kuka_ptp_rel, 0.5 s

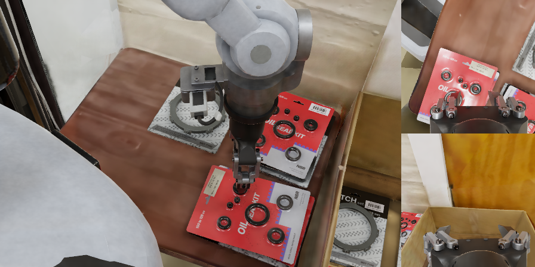R joints -8 -34 -19 110 93 -31 -39, 417 -441 323, 76 32 -57, 39 -92 0, 90. L joints 105 91 -73 -106 19 -43 15, 348 -41 70, 0 0 -100, 77 64 0, 52. Camera -19 -247 731, 48 37 -80, 62 -79 0

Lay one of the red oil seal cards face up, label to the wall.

L: PTP_REL {A1 3.43, A2 0.29, A3 -4.96, A4 1.79, A5 -8.21, A6 0.48, A7 9.98}
L: GRIP(53.4)
